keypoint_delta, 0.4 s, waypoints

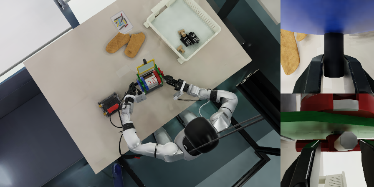R 141 1389 259, -92 3 38, -2 -100 3, 33. L -44 1411 234, 18 47 86, 24 83 -50, 16. Camera 1474, 0 99 13, 100 0 0

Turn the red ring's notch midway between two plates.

R534498485500506503501491504 L502499500507511492500487507
